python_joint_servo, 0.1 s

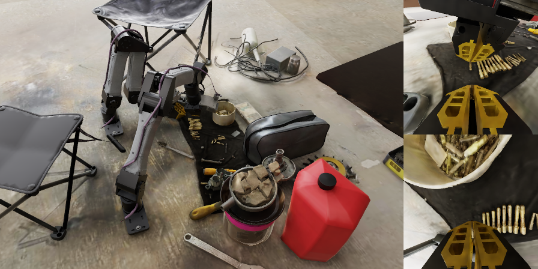R joints 46 135 112 -54 2 77, 357 133 29, 18 13 -97, -50 -84 -21, 2. L joints 6 110 6 74 35 18, 300 169 11, 77 -49 -40, -53 -84 0, 6. Camera 2 -897 967, 24 67 -70, 94 -34 0
right.servo_j([0.805, 2.364, 1.952, -0.938, 0.041, 1.349])
right.gripper.move(0.002)
left.servo_j([0.112, 1.923, 0.103, 1.298, 0.612, 0.315])
left.gripper.move(0.006)

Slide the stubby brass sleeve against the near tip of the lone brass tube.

right.servo_j([0.823, 2.393, 1.998, -0.954, 0.065, 1.365])
right.gripper.move(0.000)
left.servo_j([0.115, 1.923, 0.103, 1.289, 0.609, 0.314])
left.gripper.move(0.000)
